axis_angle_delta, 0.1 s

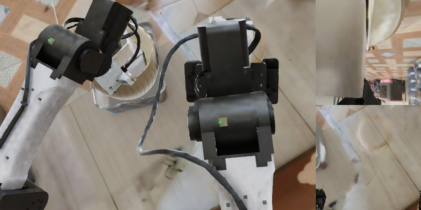R 374 -193 297, 56 -1 -83, 0 -100 1, 93. L 465 113 234, 49 46 -74, -73 68 -5, 3. Camera 146 -198 861, 28 21 -93, 6 -98 -20

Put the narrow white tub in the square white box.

right rotation: -0.66 -0.39 0.64 0.1; gripper: 9.4
left position: 0.9 0.0 -2.7; rotation: -0.08 0.99 -0.13 4.6; gripper: 0.0
